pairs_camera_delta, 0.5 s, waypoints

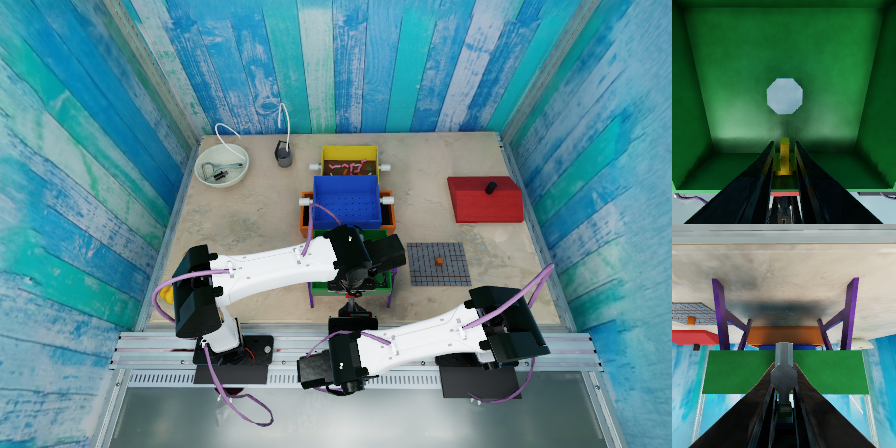R 37 195 719, 1 -35 94, -100 0 2, 15. L 36 136 740, 4 31 95, 100 -3 -3, 21. Camera 852, -2 -49 -87

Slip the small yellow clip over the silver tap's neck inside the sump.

R: position x=+0 y=+2 z=-5 rotation rx=+0.4 ry=-0.2 rz=-0.1 grip=+21 | L: position x=+1 y=-5 z=-7 rotation rx=-0.6 ry=-0.2 rz=+0.7 grip=+1
